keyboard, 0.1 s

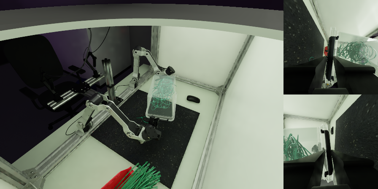R 102 679 554, 57 16 80, -7 99 -15, 16. L 176 655 826, -10 11 -99, -1 -99 -11, 18. Camera 820, 0 64 76, 100 0 0

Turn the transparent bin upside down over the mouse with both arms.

R> d10 f5 w3 k1 q1 x16 L> d6 f3 w4 i1 q1 x18
